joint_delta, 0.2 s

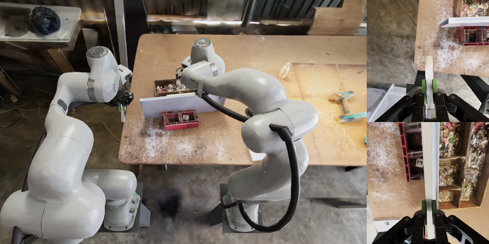R joints 1 5 23 -120 -3 124 -71, 508 -75 242, 0 0 -100, 99 14 0, 13. L joints -1 -38 -3 -146 -2 107 -11, 345 276 345, 0 0 -100, 16 -99 0, 13. Camera -186 10 1229, 46 -1 -89, 1 -100 2

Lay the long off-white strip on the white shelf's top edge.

R501508500504494501505487 L500500500500500500500487
